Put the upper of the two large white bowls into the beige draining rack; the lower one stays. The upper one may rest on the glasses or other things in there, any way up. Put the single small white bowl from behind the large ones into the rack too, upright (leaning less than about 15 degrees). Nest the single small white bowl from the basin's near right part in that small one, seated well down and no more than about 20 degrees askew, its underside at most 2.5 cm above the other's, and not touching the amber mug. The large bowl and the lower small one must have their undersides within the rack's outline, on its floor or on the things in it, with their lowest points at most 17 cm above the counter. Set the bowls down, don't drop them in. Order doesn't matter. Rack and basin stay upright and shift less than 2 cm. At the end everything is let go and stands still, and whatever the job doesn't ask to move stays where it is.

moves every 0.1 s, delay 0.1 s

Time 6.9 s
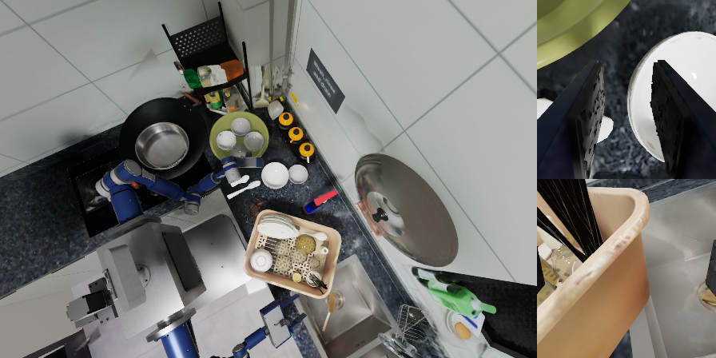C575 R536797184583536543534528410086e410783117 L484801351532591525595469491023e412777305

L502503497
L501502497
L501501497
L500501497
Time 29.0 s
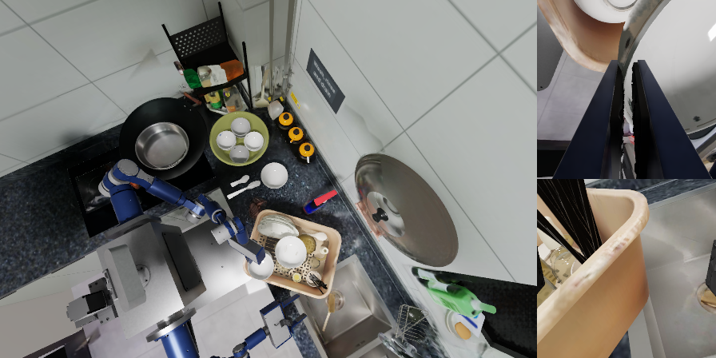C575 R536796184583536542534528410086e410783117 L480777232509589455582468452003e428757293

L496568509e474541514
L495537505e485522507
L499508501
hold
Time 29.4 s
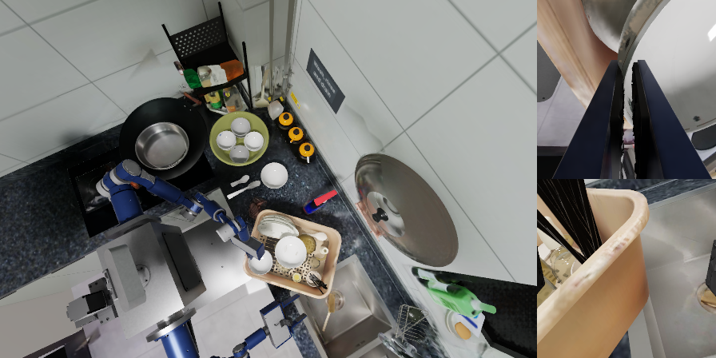C575 R536796184583536542534528410086e410783117 L479796235508589456582469452003e421767297

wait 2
L500501500
L500502500
L500502500
L500502500
L500503500e496503492
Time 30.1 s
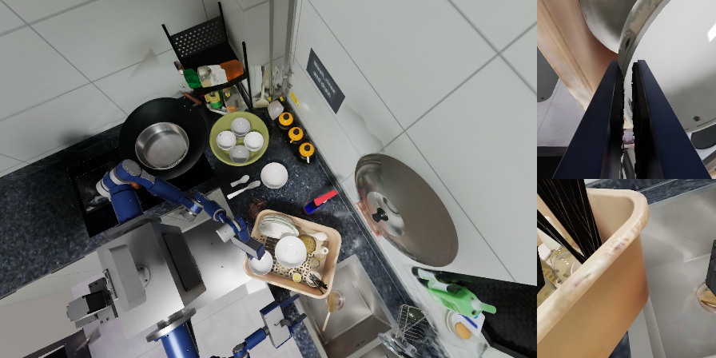C575 R536796184583536542534528410086e410783117 L479796235508589455582468452003e421768296

L500503500e496503491
L499502499
L500502500
L500503500
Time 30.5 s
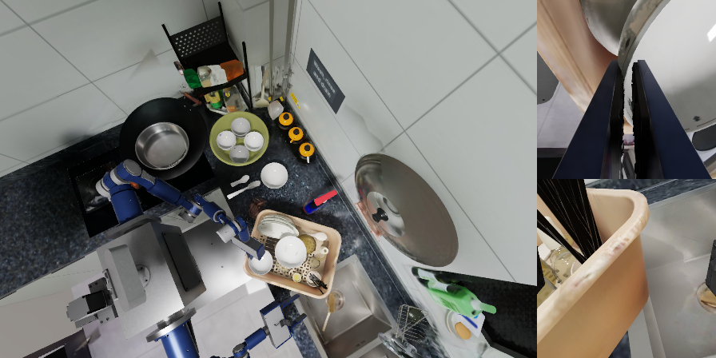C575 R536796184583536542534528410086e410783117 L479797235508589456582469452003e420768295

L500503500
L500503500
L500502500e496502493
L499502500e496502492
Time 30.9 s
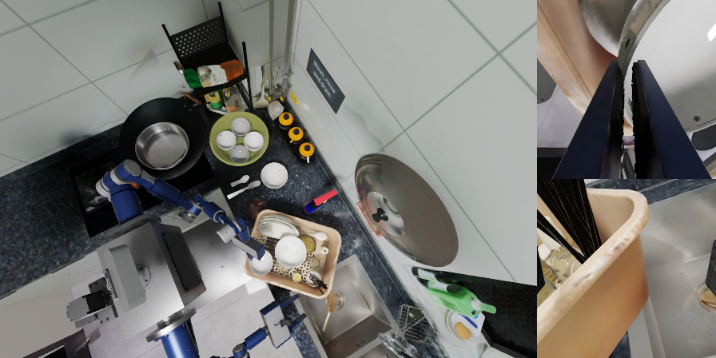C575 R536796184583536542534528410086e410783117 L479799235508589456582469452003e419769294

L499502500
L500503500
L500503500
L500502501
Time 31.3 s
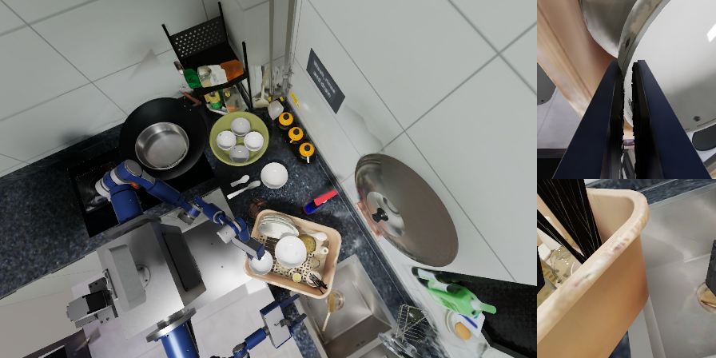C575 R536796184583536542534528410086e410783117 L479799235509589455582468452003e418769293

L500503501
L500503500e496502493
L500500500
L500500500
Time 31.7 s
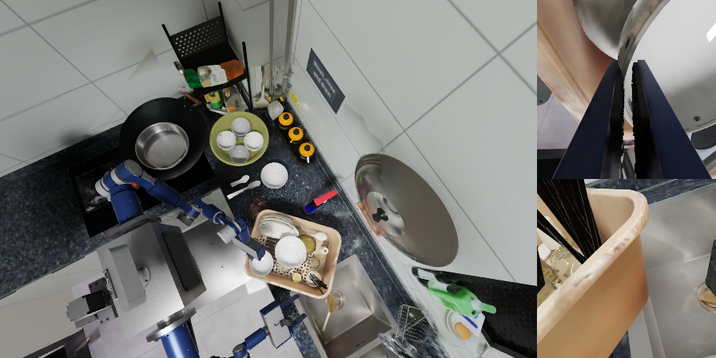C575 R536796184583536542534528410086e410783117 L479799234509589455581467452003e418770291

hold
hold
L500501501500500500520
L500501501500500500520
L500500500500500500509
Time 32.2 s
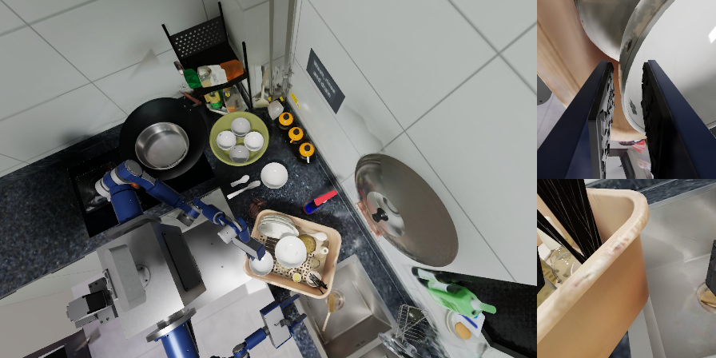C575 R536796184583536542534528410086e410783117 L479799234509589455581467452018e418770291

hold
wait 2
L499487506
L498473511
L497468521503504498500
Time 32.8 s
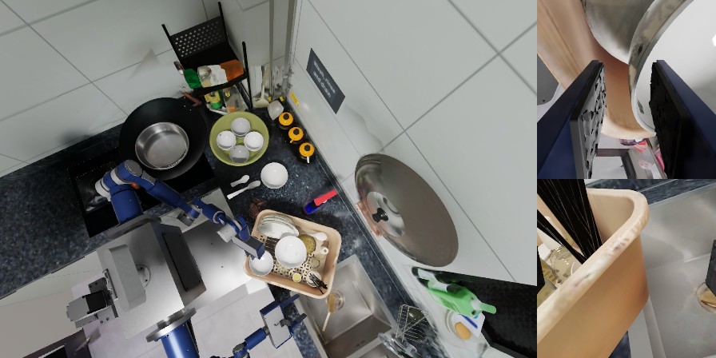C575 R536796184583536542534528410086e410783117 L479797237508589455582468452022e419769292

L496467530505509496500
L496467538507512494500
L496467543509514494500
L496468545509515494500
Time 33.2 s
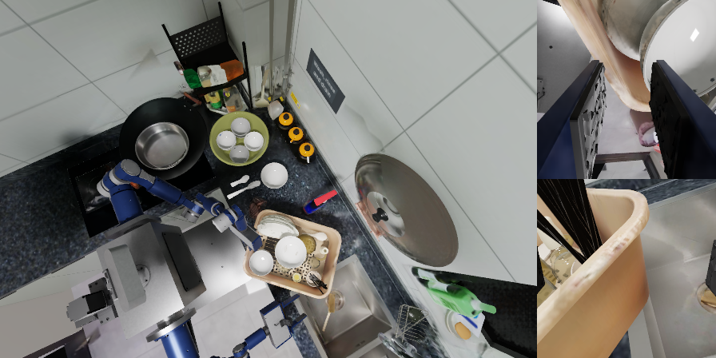C575 R536796184583536542534528410086e410783117 L477782250508592461572468438022e425762296

L497468545509515493500
L496468546509514493500
L496467546509514493500
L498481526505508496500
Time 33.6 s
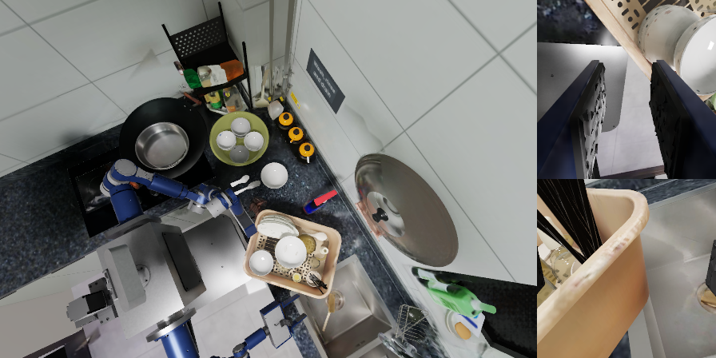C575 R536796184583536542534528410086e410783117 L475769269510595472553471420022e431754304

L500495507
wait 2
Le500499500
L500501501501501500500e500499501
L501502503501503500500e500500502
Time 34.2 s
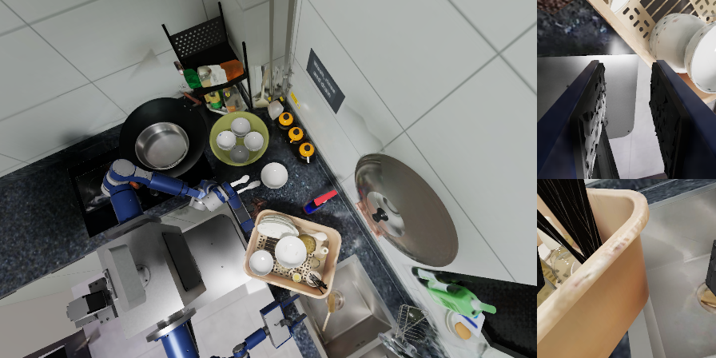C575 R536796184583536542534528410086e410783117 L475766273511596474548472417022e433751307

L502503505501505500500e500500503
L503505506501505500500e500501505
L503506507501506499500e499501506
L503507509502508499500e499501507
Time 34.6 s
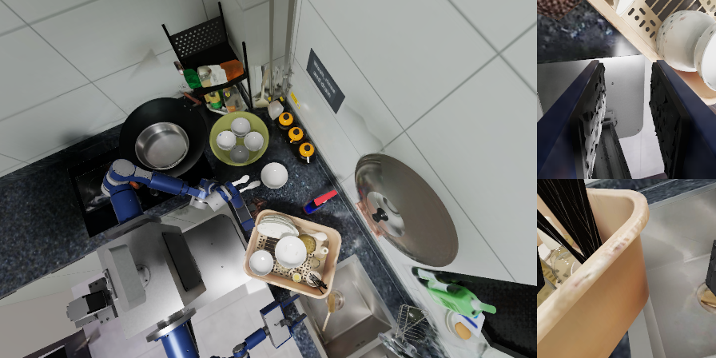C575 R536796184583536542534528410086e410783117 L476768275509596475542474413022e432751309

L504508511502509500500e500500508
L505509512502510500500e499500509
L505509513502511499500e499501510
L504510515502511499500e499501511
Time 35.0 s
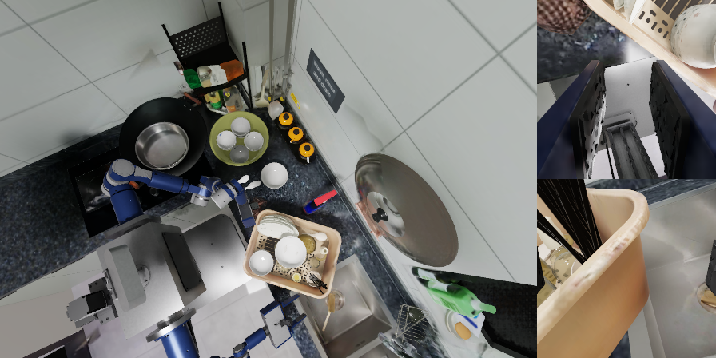C575 R536796184583536542534528410086e410783117 L478771280506597477528476407022e432752312

L504511516502512499500e498501511
L505512518502513499500e498501512
L505512519502514499500e498500513
L505512520502515500500e498499513
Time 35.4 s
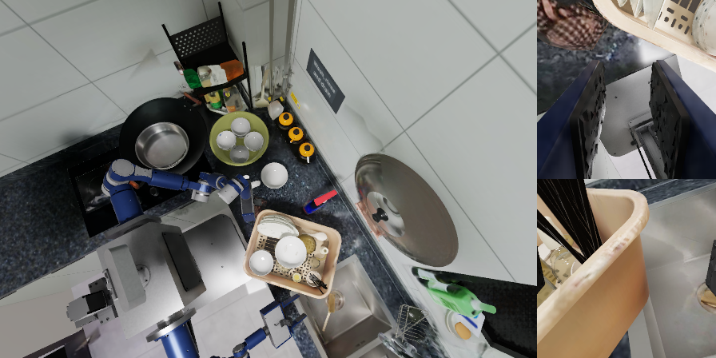C575 R536796184583536542534528410086e410783117 L479776287504598479509478403022e431752317

L505513522502515500500e498499514
L504513523501515499500e497500515
L504513524501515499500e497500515
L504513525501516499500e497499515
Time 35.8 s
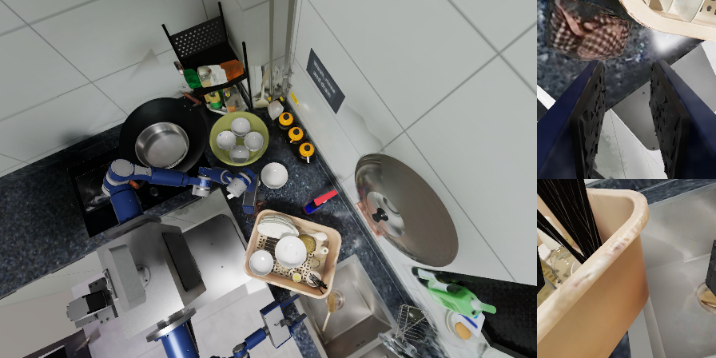C575 R536796184583536542534528410086e410783117 L481782296500598480486481403022e430752323

L503513526501517499500e497499515
L502513527500516499500e496499516
L502513528500516499500e496498516
L502513529500517499500e496497516
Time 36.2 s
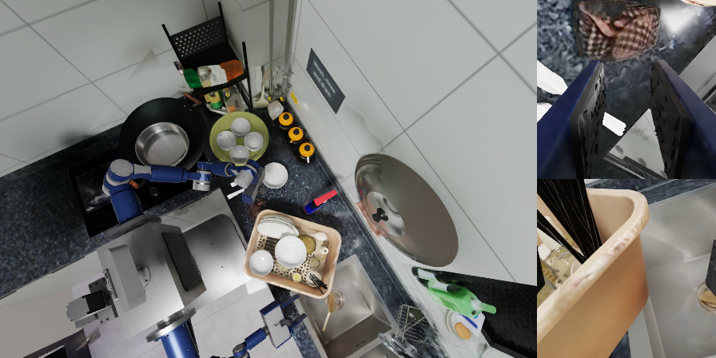C575 R536796184583536542534528410086e410783117 L483787307496598482461482410022e429752330

L501512529500517499500e496497516
L500512530499516499500e495497516
L499511531499516499500e495497516
L499511531499516499500e495497516
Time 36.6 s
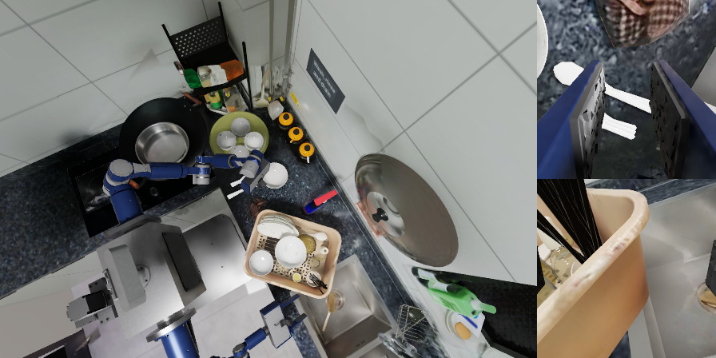C575 R536796184583536542534528410086e410783117 L483793319493598482439482423022e427751336

L498511530499516498500e494497515
L497510530499516498500e494498515
L496509530498515498500e494496515
L496509530498515498500e494496515
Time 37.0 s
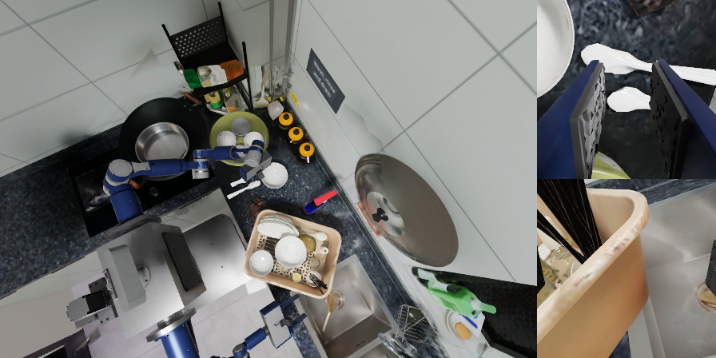C575 R536796184583536542534528410086e410783117 L482797332491598482421482441022e425750343

L496509530498515498500e494496514
L495507529498514498500e494495513
L494507528499513498500e494496513
L494507527499512498500e494496512
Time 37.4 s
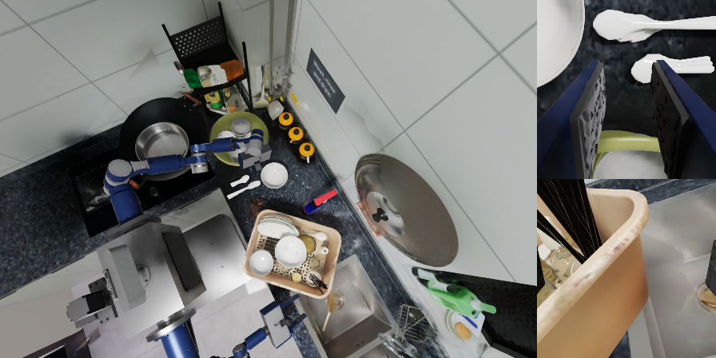C575 R536796184583536542534528410086e410783117 L480801344490598481409483461022e422748349

L494506526498512498500e494496511
L494505525498512498500e494496511
L494504523498511497500e494496510
L494504522499510497500e494497510
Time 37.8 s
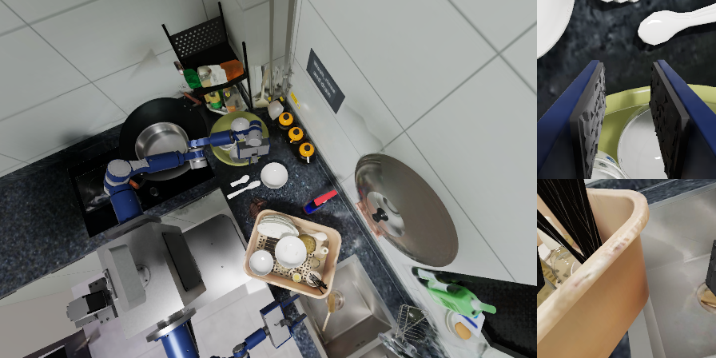C575 R536796184583536542534528410086e410783117 L478803355490598481403486479022e420746353

L494504520499509498500e495497509
L494504518499509498500e496496507
L494503517499508498500e496497507
L495502515499507499500e496497506
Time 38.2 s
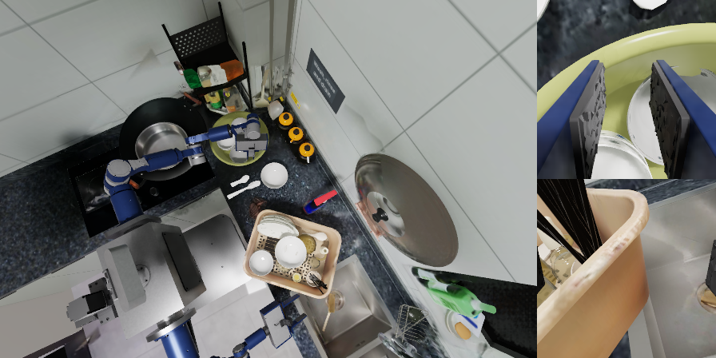C575 R536796184583536542534528410086e410783117 L475805363490598480401489494022e417745357

L496502513499505499500e497497505
L497501510499504498500e497499505
L497501508500504499500e497499504
L497501506500503500500e498499502
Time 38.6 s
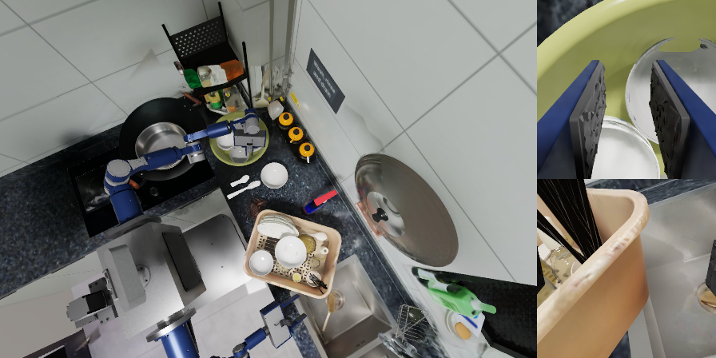C575 R536796184583536542534528410086e410783117 L473806368491597480400491502022e416744359

L499500503e499500501
Le499500501
hold
hold
